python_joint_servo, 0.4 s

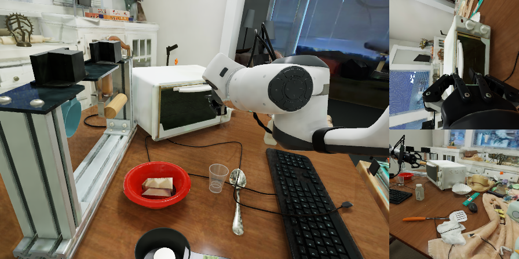R joints 85 80 -75 -134 1 178 -4, 637 -51 193, 60 -75 -30, -29 15 -95, 36. Camera 461 560 374, 28 -85 -45, -93 -36 10
arm.servo_j([1.485, 1.400, -1.312, -2.344, 0.014, 3.105, -0.075])
arm.gripper.move(0.036)

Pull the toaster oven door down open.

arm.servo_j([1.476, 1.396, -1.314, -2.334, 0.010, 3.085, -0.081])
